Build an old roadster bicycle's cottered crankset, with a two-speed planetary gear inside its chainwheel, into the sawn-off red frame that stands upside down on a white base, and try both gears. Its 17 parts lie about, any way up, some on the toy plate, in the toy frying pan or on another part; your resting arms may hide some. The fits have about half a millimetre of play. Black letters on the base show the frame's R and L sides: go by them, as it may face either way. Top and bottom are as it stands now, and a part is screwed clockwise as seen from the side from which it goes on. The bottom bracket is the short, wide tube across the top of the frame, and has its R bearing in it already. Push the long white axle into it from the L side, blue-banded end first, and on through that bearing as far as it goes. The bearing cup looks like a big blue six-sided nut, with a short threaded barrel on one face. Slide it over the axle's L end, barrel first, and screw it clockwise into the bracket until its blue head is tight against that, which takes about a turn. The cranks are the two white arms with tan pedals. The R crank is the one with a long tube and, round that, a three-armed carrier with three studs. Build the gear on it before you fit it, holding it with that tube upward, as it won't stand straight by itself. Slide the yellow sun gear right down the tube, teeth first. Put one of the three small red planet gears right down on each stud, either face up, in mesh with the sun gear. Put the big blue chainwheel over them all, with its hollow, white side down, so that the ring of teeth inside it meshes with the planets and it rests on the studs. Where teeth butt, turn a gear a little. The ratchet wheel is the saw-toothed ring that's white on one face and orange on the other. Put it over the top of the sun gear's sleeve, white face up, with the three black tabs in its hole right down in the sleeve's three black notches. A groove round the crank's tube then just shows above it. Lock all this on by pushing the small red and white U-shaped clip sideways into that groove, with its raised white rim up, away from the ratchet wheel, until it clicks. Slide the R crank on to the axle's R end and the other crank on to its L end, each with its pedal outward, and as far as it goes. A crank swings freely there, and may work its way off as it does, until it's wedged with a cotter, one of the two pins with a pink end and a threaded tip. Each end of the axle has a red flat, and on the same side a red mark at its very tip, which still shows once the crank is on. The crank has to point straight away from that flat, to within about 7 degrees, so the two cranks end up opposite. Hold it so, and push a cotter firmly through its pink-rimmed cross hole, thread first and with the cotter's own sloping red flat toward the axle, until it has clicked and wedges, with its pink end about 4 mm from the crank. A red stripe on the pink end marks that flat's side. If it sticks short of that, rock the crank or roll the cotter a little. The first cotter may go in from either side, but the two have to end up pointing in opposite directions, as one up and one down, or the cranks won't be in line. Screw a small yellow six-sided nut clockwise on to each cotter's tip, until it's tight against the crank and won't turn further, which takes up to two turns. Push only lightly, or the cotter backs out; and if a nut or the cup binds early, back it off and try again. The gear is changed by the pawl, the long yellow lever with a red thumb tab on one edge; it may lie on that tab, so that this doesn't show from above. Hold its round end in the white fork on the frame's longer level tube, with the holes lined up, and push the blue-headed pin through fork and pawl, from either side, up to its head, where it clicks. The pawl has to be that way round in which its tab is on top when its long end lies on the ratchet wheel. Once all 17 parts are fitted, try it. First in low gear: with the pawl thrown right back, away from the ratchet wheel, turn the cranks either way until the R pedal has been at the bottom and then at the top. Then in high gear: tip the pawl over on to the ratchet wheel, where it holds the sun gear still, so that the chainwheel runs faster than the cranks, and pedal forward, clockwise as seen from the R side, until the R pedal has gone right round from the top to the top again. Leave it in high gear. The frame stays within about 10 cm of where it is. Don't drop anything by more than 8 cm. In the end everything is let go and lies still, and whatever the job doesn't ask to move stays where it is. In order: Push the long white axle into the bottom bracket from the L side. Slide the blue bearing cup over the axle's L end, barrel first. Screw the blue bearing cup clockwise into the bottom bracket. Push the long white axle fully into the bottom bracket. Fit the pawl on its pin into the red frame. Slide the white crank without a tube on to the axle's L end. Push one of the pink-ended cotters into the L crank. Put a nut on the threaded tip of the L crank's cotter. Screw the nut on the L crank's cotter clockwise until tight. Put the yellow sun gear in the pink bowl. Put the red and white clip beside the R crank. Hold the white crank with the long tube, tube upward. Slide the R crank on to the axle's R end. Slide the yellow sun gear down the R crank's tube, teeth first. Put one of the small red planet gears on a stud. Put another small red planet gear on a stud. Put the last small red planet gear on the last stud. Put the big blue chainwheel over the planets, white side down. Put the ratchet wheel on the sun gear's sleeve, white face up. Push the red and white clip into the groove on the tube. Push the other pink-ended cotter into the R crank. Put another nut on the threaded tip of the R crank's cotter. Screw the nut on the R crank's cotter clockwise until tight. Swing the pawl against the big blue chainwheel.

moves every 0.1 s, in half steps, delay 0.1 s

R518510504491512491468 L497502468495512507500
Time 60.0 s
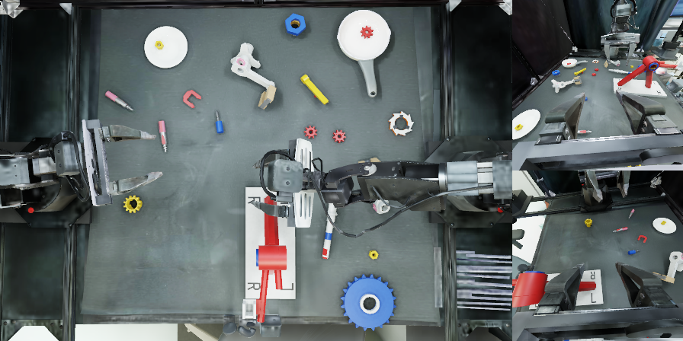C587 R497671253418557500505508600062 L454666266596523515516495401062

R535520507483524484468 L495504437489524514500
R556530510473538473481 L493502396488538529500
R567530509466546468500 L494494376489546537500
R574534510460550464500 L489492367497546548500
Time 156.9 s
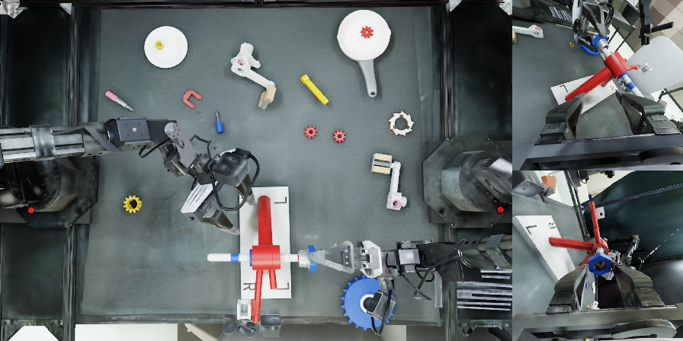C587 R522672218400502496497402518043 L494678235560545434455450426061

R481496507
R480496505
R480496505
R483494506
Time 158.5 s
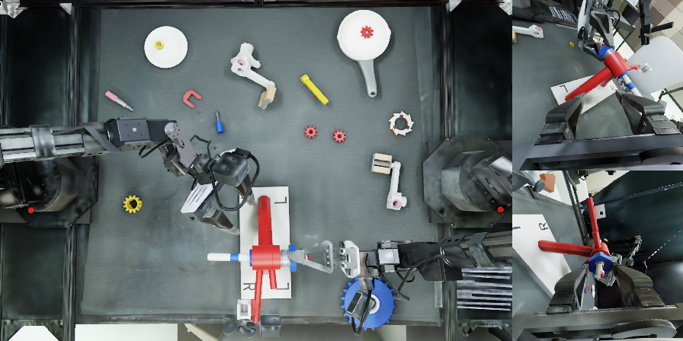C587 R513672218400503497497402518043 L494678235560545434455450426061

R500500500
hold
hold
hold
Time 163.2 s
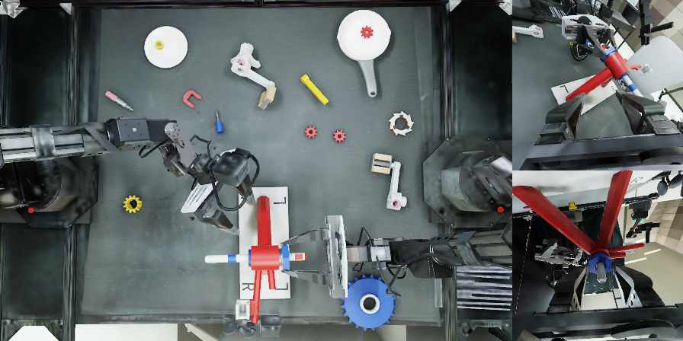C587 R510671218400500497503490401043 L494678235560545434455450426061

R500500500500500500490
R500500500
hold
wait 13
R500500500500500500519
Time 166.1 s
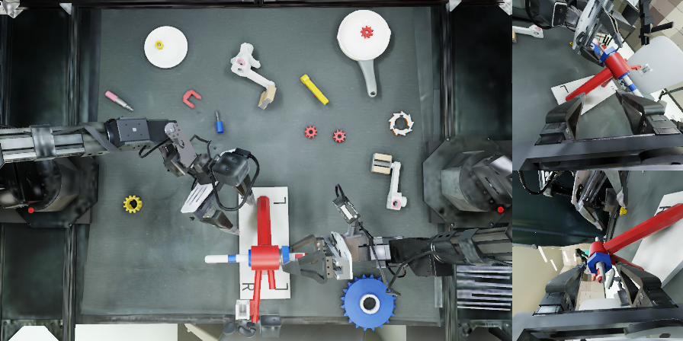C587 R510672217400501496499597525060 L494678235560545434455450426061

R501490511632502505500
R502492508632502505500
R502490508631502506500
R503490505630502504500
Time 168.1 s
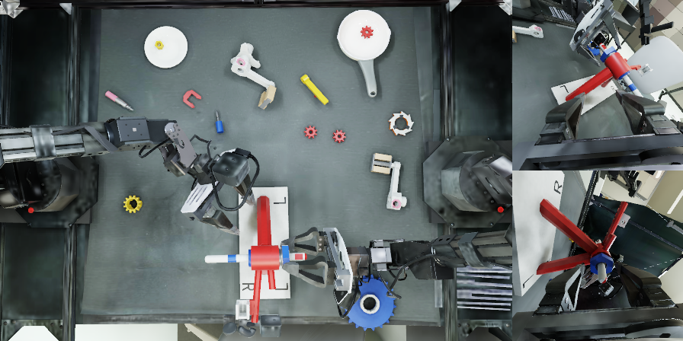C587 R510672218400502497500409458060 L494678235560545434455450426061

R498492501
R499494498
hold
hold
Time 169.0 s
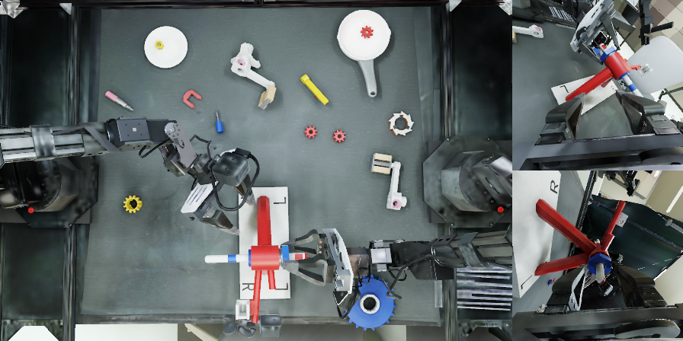C587 R510671218400501497501409459045 L494678235560545434455450426061

R500498500500500500460
R501498502500500500460
R500498500500500500460
hold
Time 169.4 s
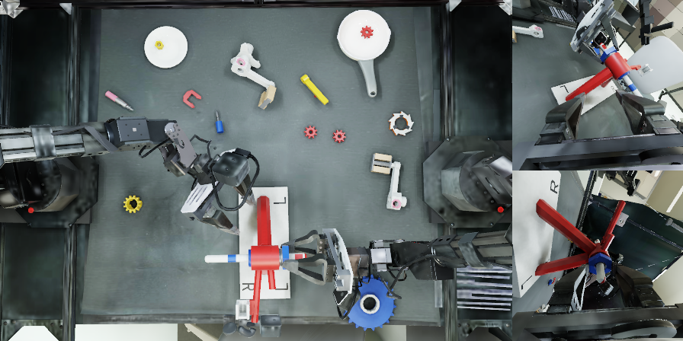C587 R510671218400501497500409459043 L494678235560545434455450426061

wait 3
R501500502454500498490
R501500502408500499490
R501498502383500498490
R501498502378500498490
R500498500377500497490
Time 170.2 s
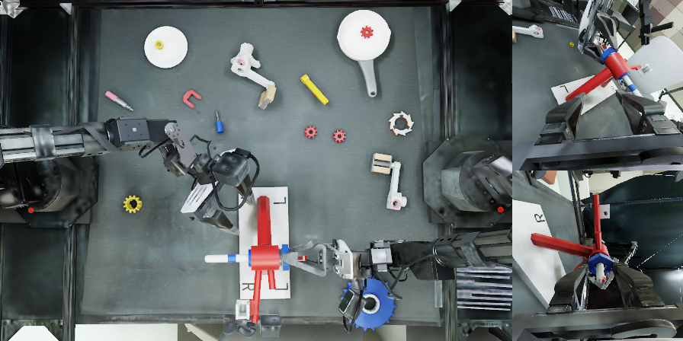C587 R510672218400501497498401514043 L494678235560545434455450426061

R500498500376500498490
R497496499377498499490
R496496500375498500490
R496496502377500499490
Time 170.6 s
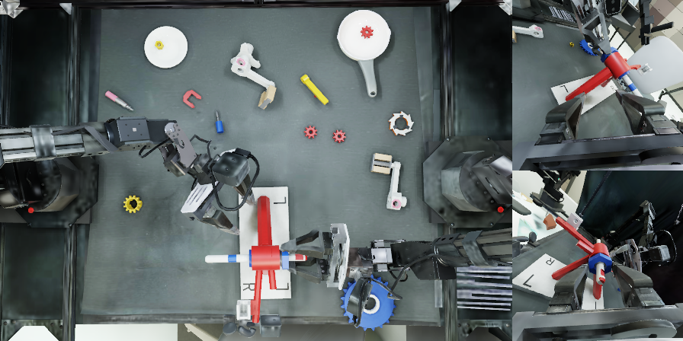C587 R510672218400502497496442581043 L494678235560545434455450426061

R498494501377498499490
R500494500377498499490
R503494501377498499490
R503494501378500498490
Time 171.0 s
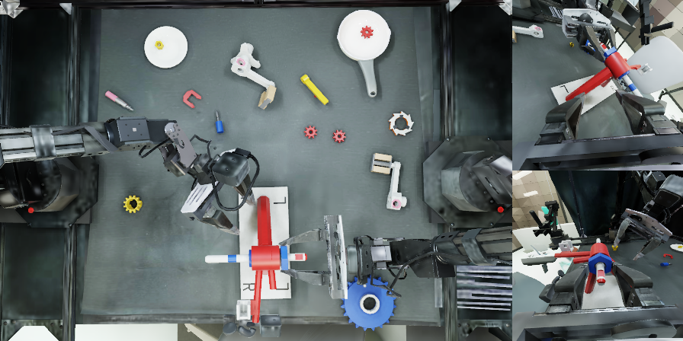C587 R510672218400502496496519598043 L494678235560545434455450426061

R499494503378500498490
R496494504379500500490
R493494504377500501490
R491496504379500500490
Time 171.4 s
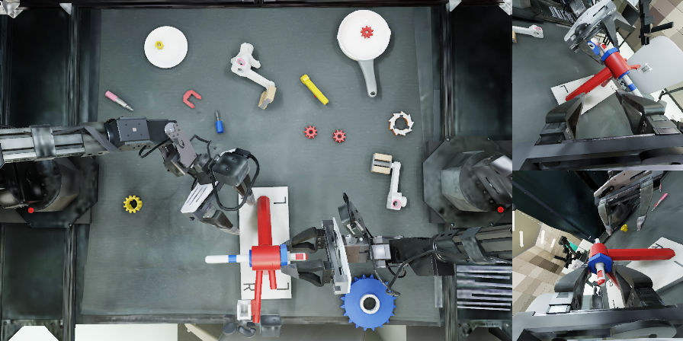C587 R509672218400502496499584554043 L494678235560545434455450426061

R493498504379500500490
R497496504379500500490
R498498505379500500490
R497498504379500500490
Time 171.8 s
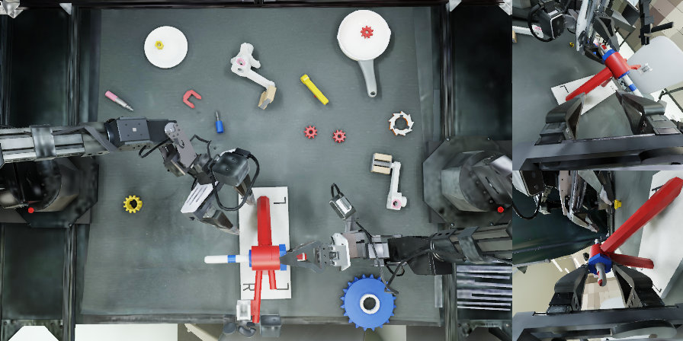C587 R509672217400502496502597477043 L494678235560545434455450426061

R495498503379500500490
R496500502381502499490
R500500500500500500490
R500500500500500500490
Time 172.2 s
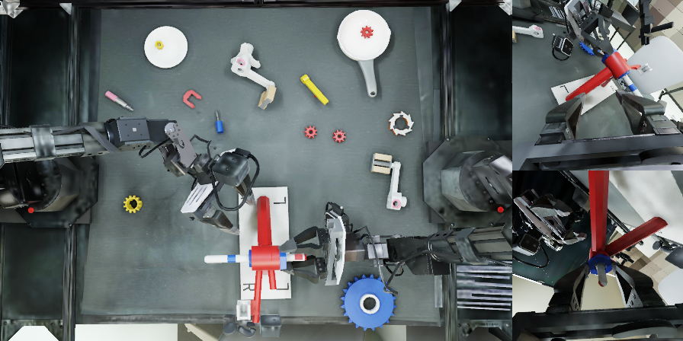C587 R509672217400501496504562422044 L494678235560545434455450426061

hold
R500502504487500500490
R500502504493500499490
hold
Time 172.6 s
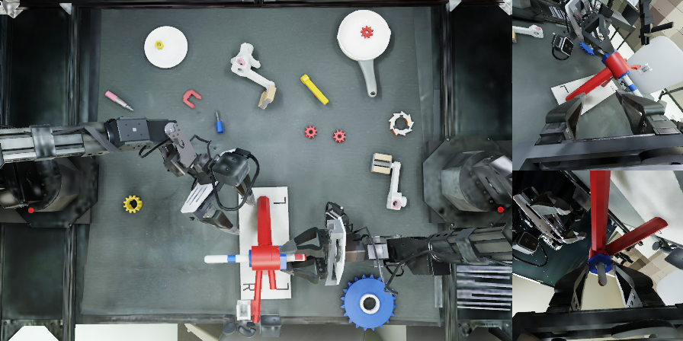C587 R509672217400501496504563422043 L494678235560545434455450426061

hold
R499502503497500499516
R499502503496502500516
R499502503497502499514
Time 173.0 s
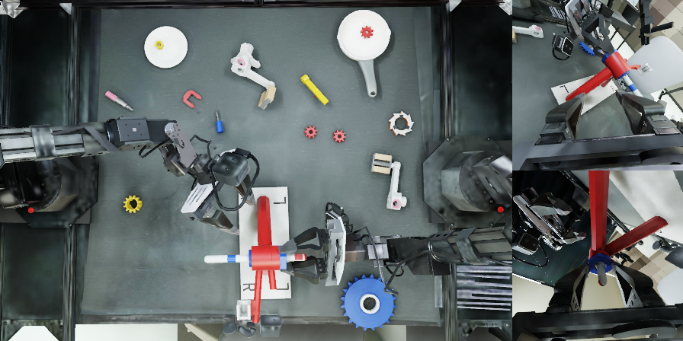C587 R509671217400501496504561421050 L494678235560545434455450426061

R499506503
R500506500
hold
hold
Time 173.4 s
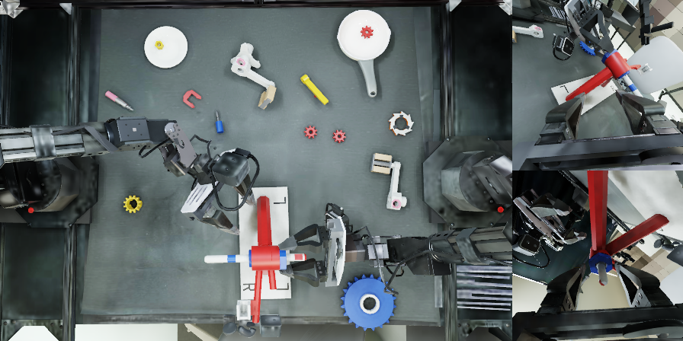C587 R509671217400501496504560420058 L494678235560545434455450426061

R501504502
hold
hold
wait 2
R531502500500500500471 L496506511503484505470
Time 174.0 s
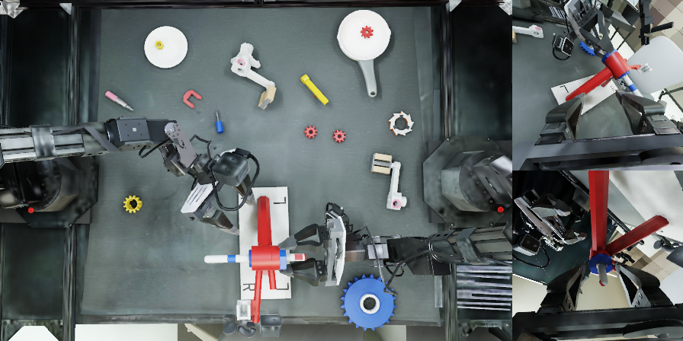C587 R509671218400501496504561421058 L494678235560545434455450426061

R561502501500498500471 L495512521505468511470
R585478491503492501483 L490516534508448516482
R596452481503488501487 L484522539510438520500
R569412472519476502487 L480526546513434522500
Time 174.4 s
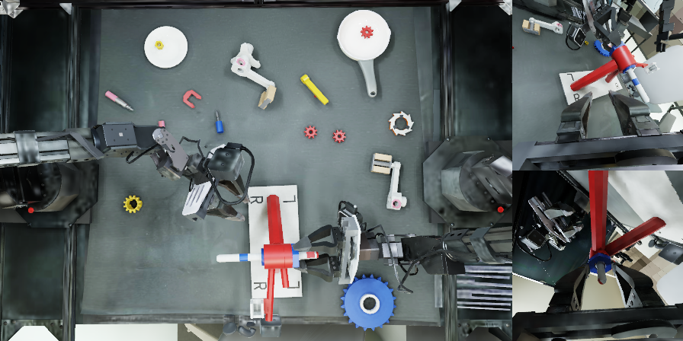C587 R518672218400504496505562422043 L493681240569552450477450416032

R537374463530464503487 L478530549513432522500
R517358480545462509490 L480530553513432522500
R509352500553464516490 L476534555512430523500
R504366530558472522490 L476532555513430522500
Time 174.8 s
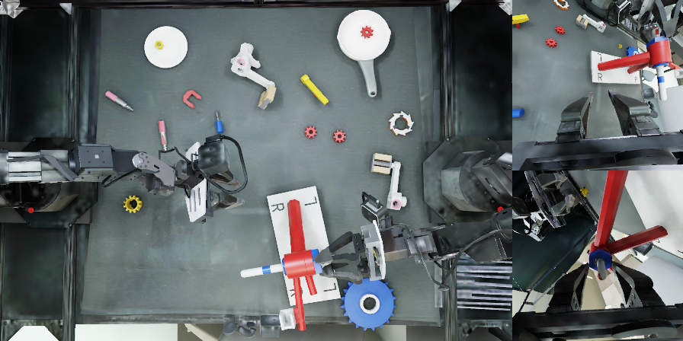C587 R527666215405522478530578445044 L491685249575564485520456412032

R497372553560480526490 L475532553515432521500
R500500500500500500492 L500500500500500500500
R500500500500500500500 L500500500500500500500
R505500484505494502500 L501498506
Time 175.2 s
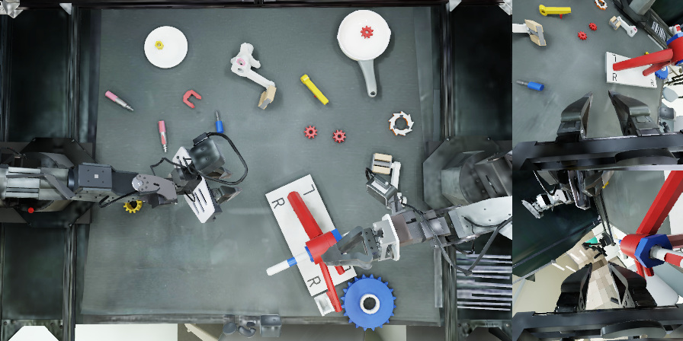C587 R527654218406520473529589465030 L488689254571571505544462419032

R498480510507498505500 L495502512504490503500
R496496504
R496498500
R496500500
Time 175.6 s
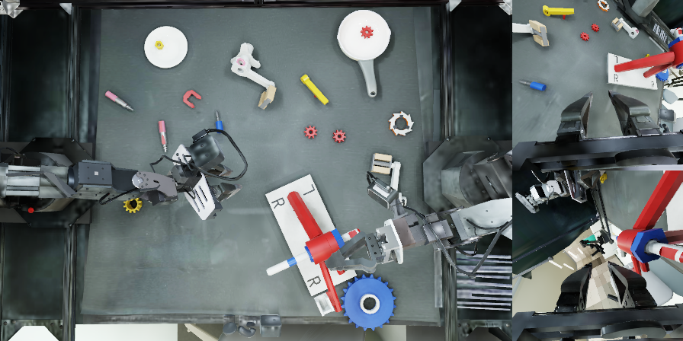C587 R528653218406519471528590467030 L488689255570571508547462420032

R496500500
R499478503511498499500 L504492489503502501500
R504456503520494499500 L508484480505502502500
R513466507539486498500 L518468455508504507500
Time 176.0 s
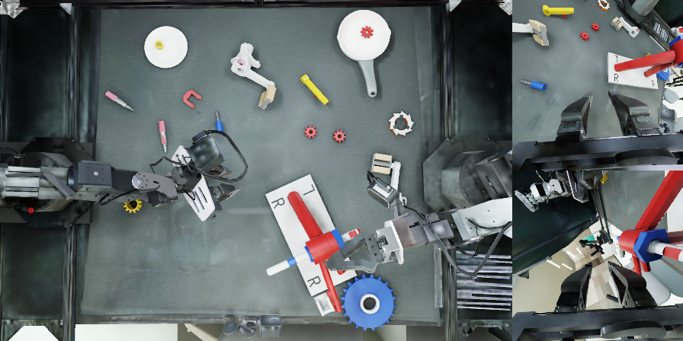C587 R528651218407521471529591472030 L488689255569572508547464420032

R519490511554478495500 L525452434511506513500
R522506513563474495500 L527444411509506518500
R525512514567470495500 L529440402507504519500
R525514514569468495500 L528444401510504520500
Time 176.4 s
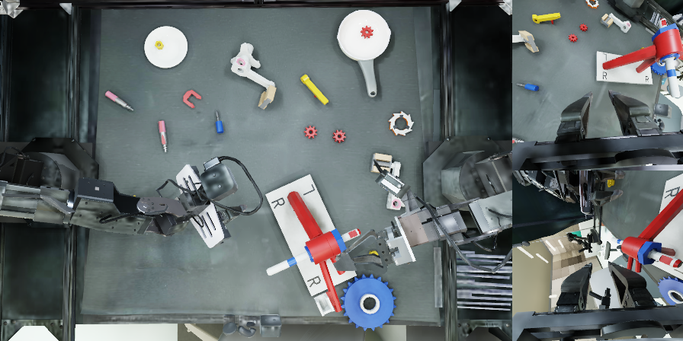C587 R532649220411532468532595507030 L491681243564576511546474415032

R524512512567466495500 L530444404513506521500
R523512515564466495500 L530442404514508520500
R522512513561464492500 L531440406514508520500
R521510512560462490500 L531440406514508520500
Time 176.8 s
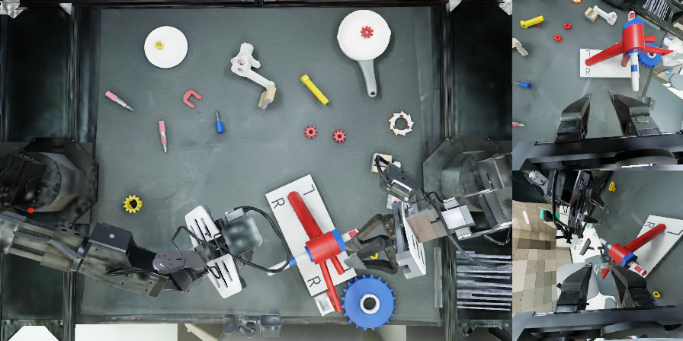C587 R536652223419548466527581552030 L496672227554583515545487412032

R521512512561460487500 L532440403513508518500
R522510513558458486500 L533470427512506514500
R522512513558456486500 L535496453507504510500
R521512514556456483500 L529504481504502504500
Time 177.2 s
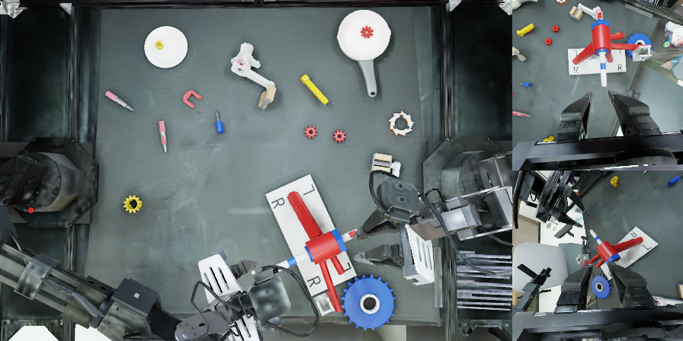C587 R540653226431566469513553584030 L501665211545587519541499409032

R520512512554454482500 L518498495
R521512512552450478500 L510494502
R522512509548450476500 L507492501
R521512507546450475500 L507492501
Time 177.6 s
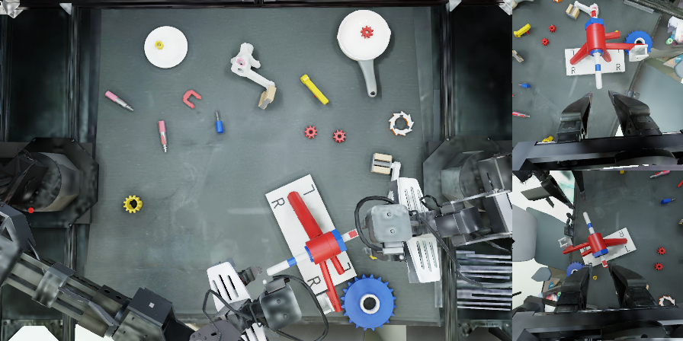C587 R544655229448582476490521597030 L502666210544588520541501409032

R523514506545448473500 L508492503
R511526499531458478500 L507494501
R500540496522470482500 L505496502
R497530495511486490500 L504498503
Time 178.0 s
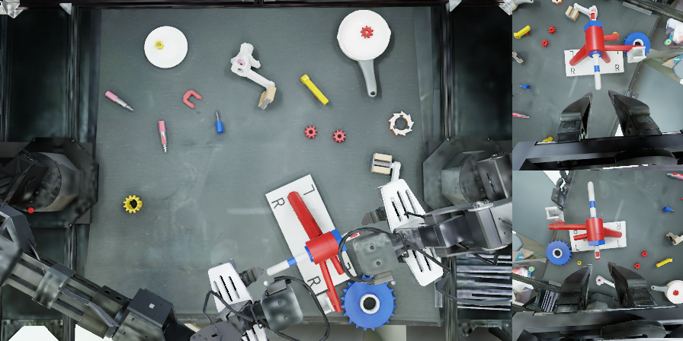C587 R547659231466593486464501593030 L503665209544587520541500409032

R501512493503494496500 L502500504
R501500493 L502500504
R501500493
R501500493
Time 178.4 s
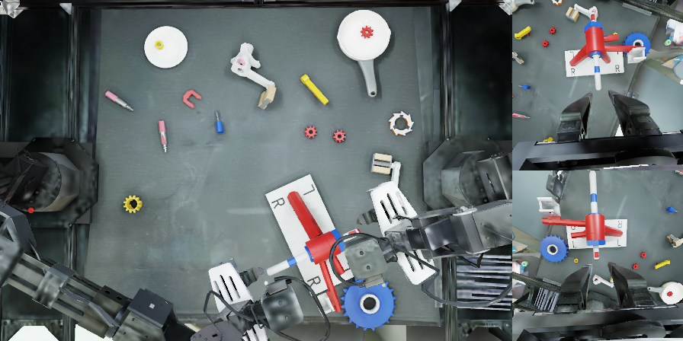C587 R546662232469594488461499592030 L503665210545587520541500409032

R501500493
R501500493
R502502495
hold
hold
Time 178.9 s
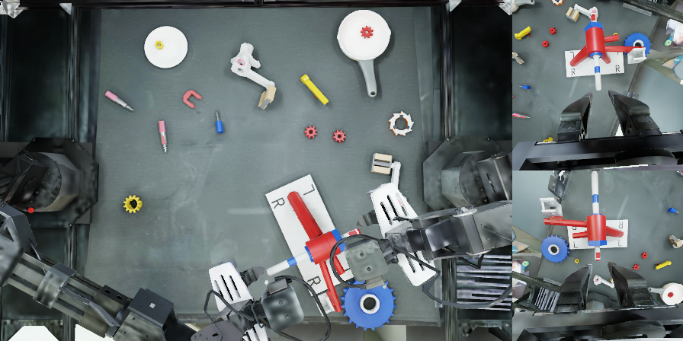C587 R546662231469594487460499592030 L503665210545587520541500409032

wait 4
R496520497 L508516507
R495536494 L515530512
R496542493 L515536512499498498500
R496538496 L511538513
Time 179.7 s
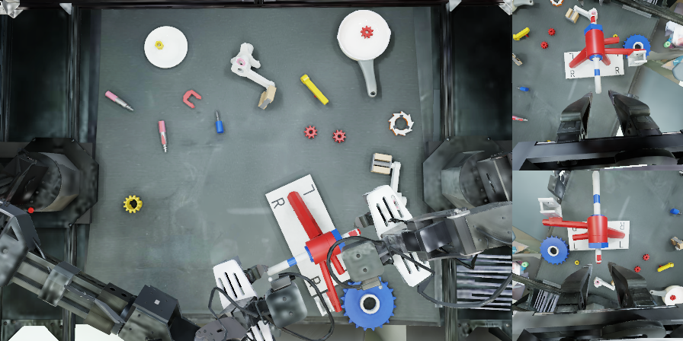C587 R545665230469594487460499592030 L506667211546587520541499409032

R496534497499500498500 L507536510
R495528498 L504534509
R498520501 L502526508
R498518501 L500524504
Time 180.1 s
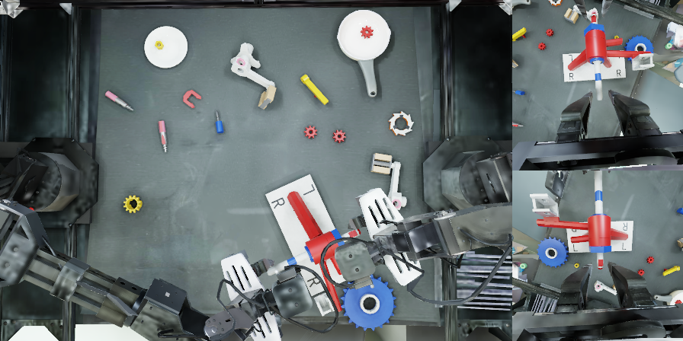C587 R544670229469594486459500591030 L508670212546586520541499409032

R499520503 L498524505
R499520503 L498526505
R499522503 L499526507
R498518501 L499526507
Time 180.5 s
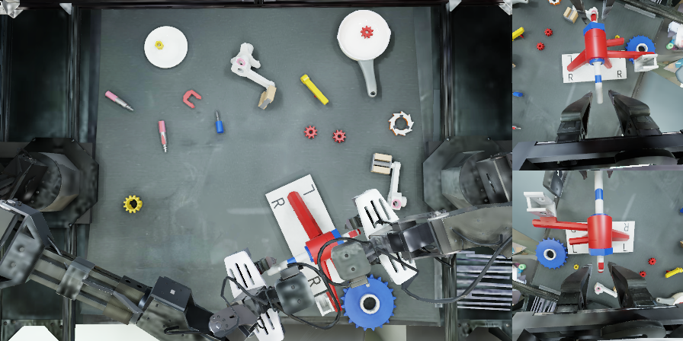C587 R543672228469594486459500591030 L509673212546586520541499409032

R501512502 L496520506
R504506503 L495514503
R504506503 L493510504
R504506503 L495510503
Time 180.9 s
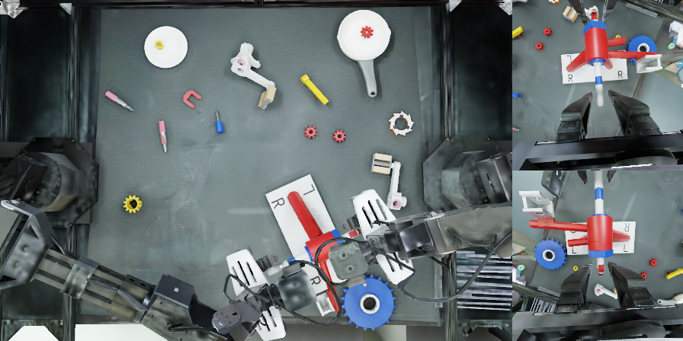C587 R543674228469594486460500591030 L510674213546586520541499409032

R504506504 L493510504
R504504503 L493510504
L494508501
L496504502
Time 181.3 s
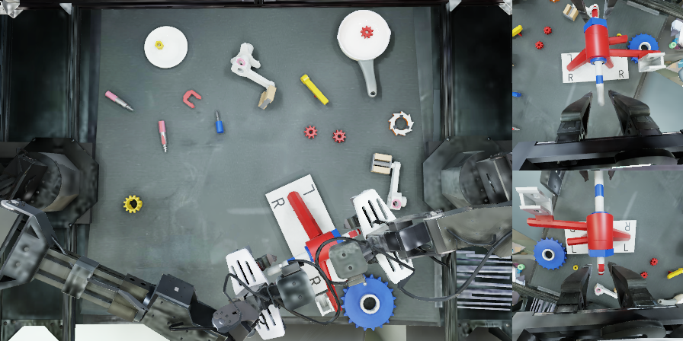C587 R543674228469594486460500591030 L509675213546587520541499409032

hold
hold
hold
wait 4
R500500500501498502469 L500498500500500500469
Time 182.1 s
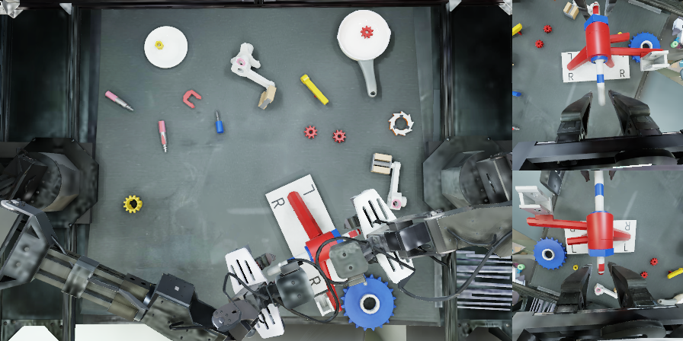C587 R543674228469594486460500591030 L509676213545587520541500409032

R498500501500500500469 L501498497500500500469
R500500500500500500483 L501496497499500498482
R497498499500500500487 L501500497500500500487
R499498498500500500487 L500498500500500500487
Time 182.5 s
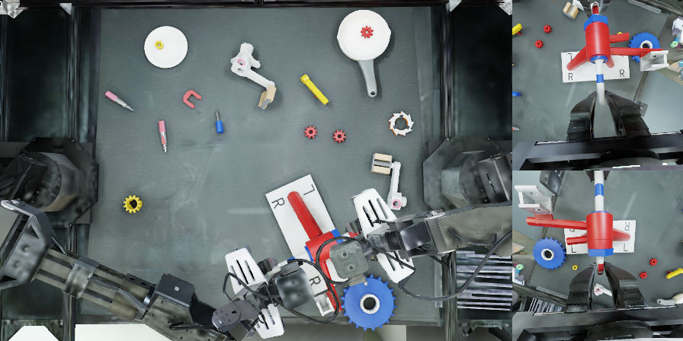C587 R543674229469594487459500591014 L509676213545587520541500409014

R499500498500500500487 L500496500500500500487
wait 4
L501496497
R495500498 L495498498
R490498498 L491498496
R483498497 L483498497
R478500496 L479500497
R474498493500504500490 L473500500499504498490
R471498492499508503490 L469498505497508499490
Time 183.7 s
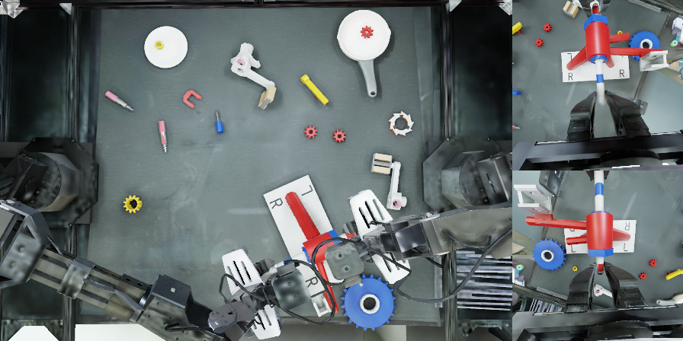C587 R542674228470594487460500591014 L507676213545587520541500409014

R470498490499512503490 L465500506500512500490
R470498488501514502490 L462500505500514500490
R469498487501516502490 L462500505500516500490
R467498488499516503490 L461502506498516501490
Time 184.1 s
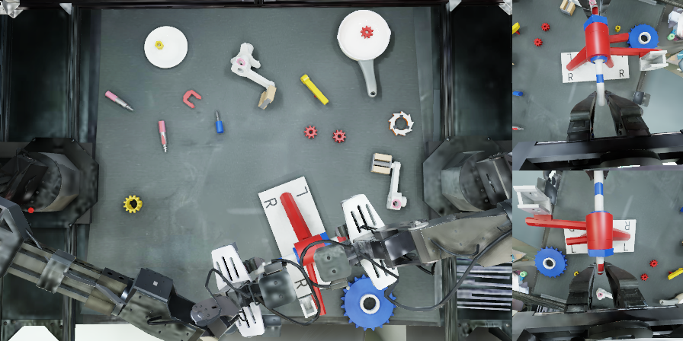C587 R537674226469594489467500594014 L502676214547587516534499406014

R467498488499516503490 L462500508498516501490
R465498488501516502490 L460502509500516500490
R465498488501516502490 L459500512501516502490
R466498486499516503490 L459502512501518502490
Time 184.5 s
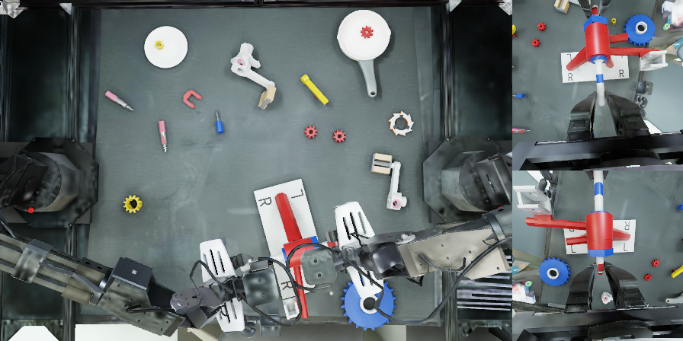C587 R532674224468594493476499597014 L496675215549587511524499403014

R467496488499516503490 L461502511498516501490
R467498488500516500490 L462502510498516501490
R469498487500516500490 L464500509500516500490
R471500488500516500490 L466502508500516500490
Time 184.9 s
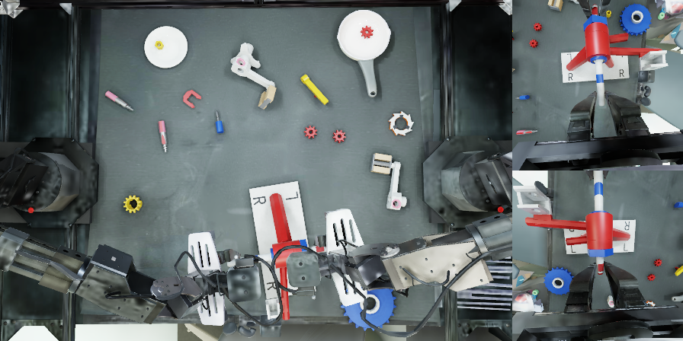C587 R527675222467594496486499599014 L490675216549587507514499401014

R471498488499514503490 L469502509500514500490
R475496490499512503490 L472502507498512501490
R482498491501508502490 L479502504498508501490
R485498492500506500490 L482502505498508501490
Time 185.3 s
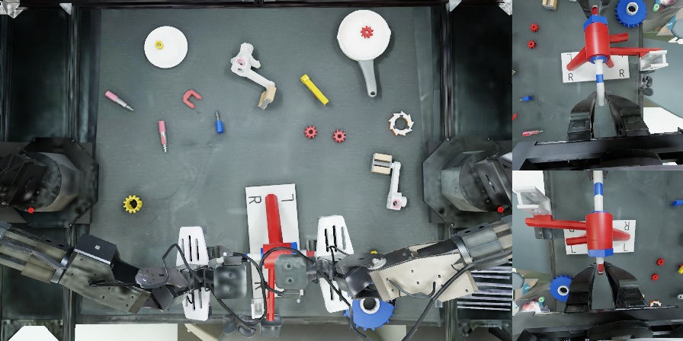C587 R523675220467594499495499600014 L485675218550587503506500400014

R485498492500506500490 L484502504498508501490
R487500493500506500490 L487502504500506500490
R487498491501506502490 L484502504500506500490
R485498492499508503490 L484502504499508498490
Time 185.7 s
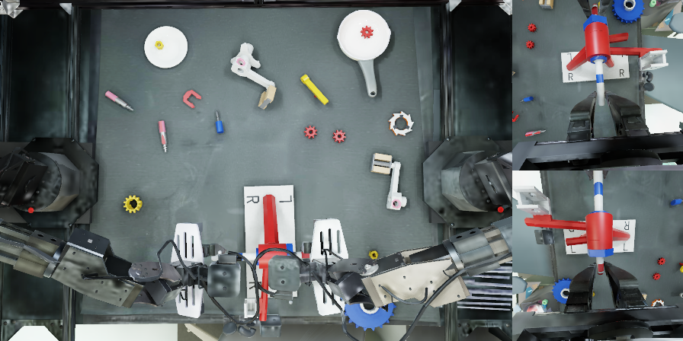C587 R521675219467594501499499600014 L483675218549587501502500400014

R488498495 L486504503
R495498494 L494502501
L496504500
R498496496 L497502499
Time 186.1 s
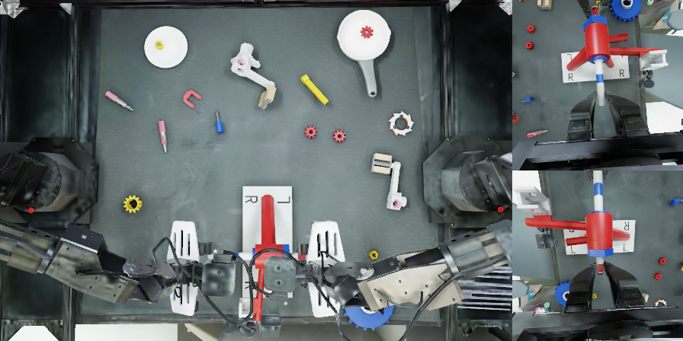C587 R519675218466594502502499600014 L482675219550587499499500400014

R498498496
R498498496
R498498496
hold
hold
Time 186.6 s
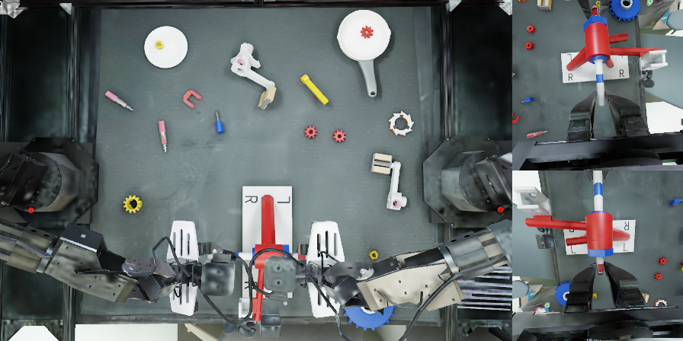C587 R519675218466594501502499600014 L481675219550586499499499400014

hold
R499498498500498500519 L497502499499500503519
R498498496500500500519 L497502499499500503519
R499496498498500501515 L499502498501500502515
R497492499 L500506500
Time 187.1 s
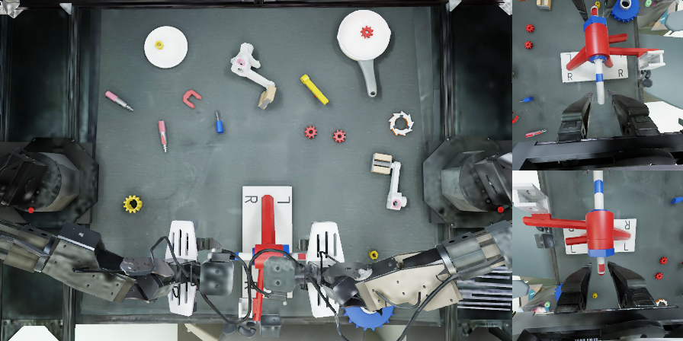C587 R519675218467594502502499600030 L481675219550586498499498400031

R496490502 L501508502
R496492502 L502506499
R496492502 L502506499
R498494501 L502504499
